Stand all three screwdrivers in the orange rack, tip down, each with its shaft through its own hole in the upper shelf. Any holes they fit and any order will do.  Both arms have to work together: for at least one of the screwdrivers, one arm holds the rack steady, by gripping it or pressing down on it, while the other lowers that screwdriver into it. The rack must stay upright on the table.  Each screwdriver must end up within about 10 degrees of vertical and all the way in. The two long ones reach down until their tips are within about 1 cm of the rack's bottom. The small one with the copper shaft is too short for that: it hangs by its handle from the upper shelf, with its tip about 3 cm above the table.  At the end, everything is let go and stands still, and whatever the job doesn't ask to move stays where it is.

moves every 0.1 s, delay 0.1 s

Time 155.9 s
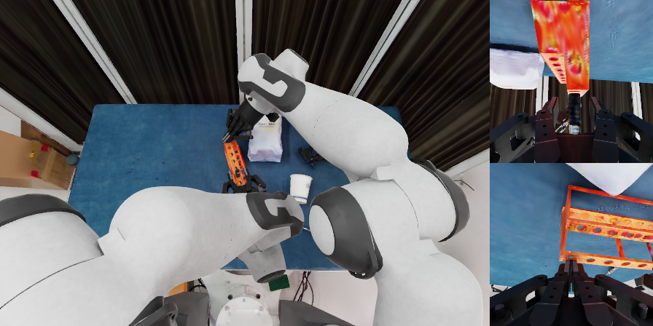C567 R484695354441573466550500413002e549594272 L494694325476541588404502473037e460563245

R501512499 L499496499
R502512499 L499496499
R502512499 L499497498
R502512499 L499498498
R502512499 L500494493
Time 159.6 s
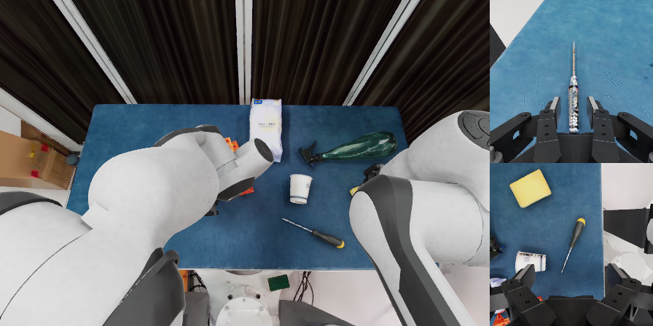C567 R566649285499600496492496400085e558558171 L459706301438575478465499594032e460565250

R506505488501502498500 L501500498497499502500
R506505490500502498500 L501501498497499502500
R506505491500502498500 L502502498
R505503492501502498500 L502503499
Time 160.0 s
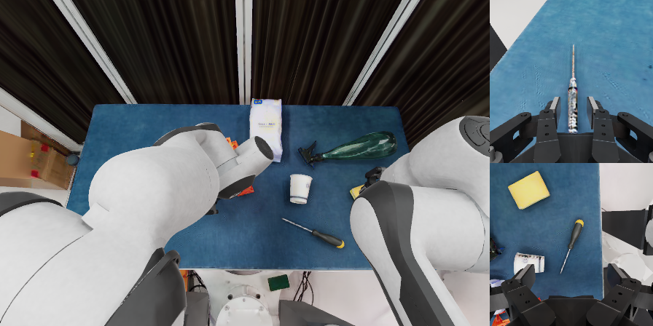C567 R567649284499600496492496400085e558559169 L459705301438574476465500594032e460566250

R504502494 L502503499
R502500497 L501502500
hold
hold
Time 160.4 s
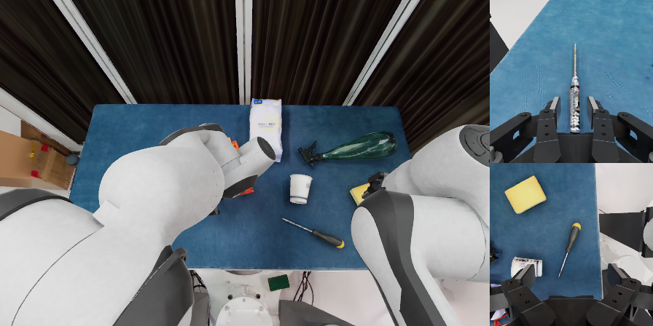C567 R568650281501600496490496401085e558560167 L459706301437573475465501594032e461567250

R500500503
R500501503
R500501503
R500501502
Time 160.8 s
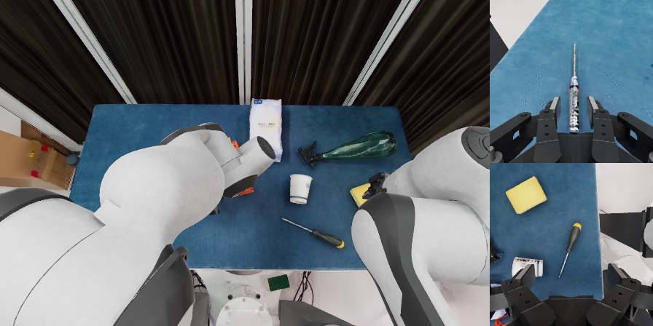C567 R568650281501600497490497401085e558560166 L459706301437573475464501593032e461567251

R500501502
R500502502
R500502501
R500501501
hold
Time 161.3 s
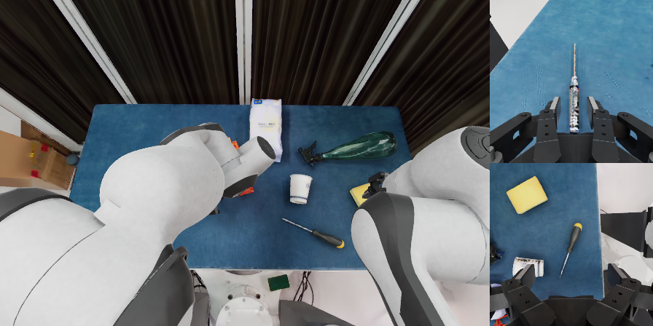C567 R568650282501600497490497401085e558560166 L459706301437573475464501593032e462567251

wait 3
L499503499
L498507499
L495516498500501499500
L493523497
L492525497
L491526498
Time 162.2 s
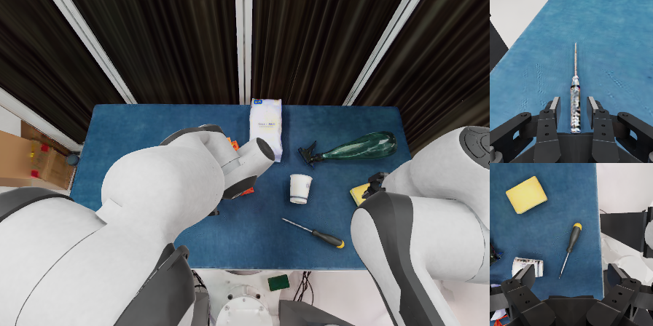C567 R568650282501600497490497401085e558560167 L459708300437573475465502593032e462567251

L491525500e496509517
L491523501e494509516
L492521502
L493519502503501500500
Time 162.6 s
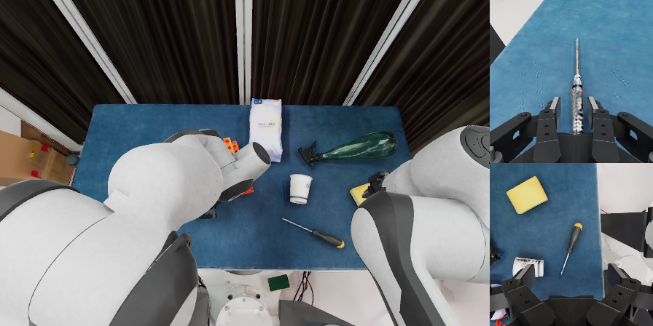C567 R568650282501600497490497401085e558560167 L457713299437573474465504594032e462569254

L495518501503501500500
L496518500503502500500
L496518500503501500500
L496515500503501500500e494506511
